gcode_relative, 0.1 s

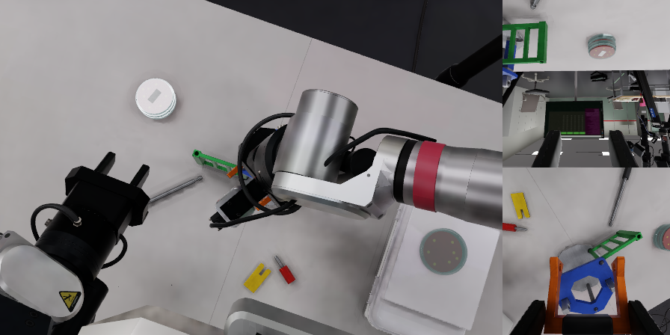R 297 38 195, -1 19 -98, 49 86 16, 74. L 232 240 204, 83 -2 -56, 2 100 -1, 42. Camera 165 19 1067, 15 5 -99, 33 -94 0

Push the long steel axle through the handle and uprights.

T1 G91 G1 X23.3 Y-2.5 Z-0.2 A-6.4 B-6.4 C8.5 S34.0
T2 G91 G1 X0.0 Y0.0 Z0.0 A0.0 B0.0 C0.0 S42.2
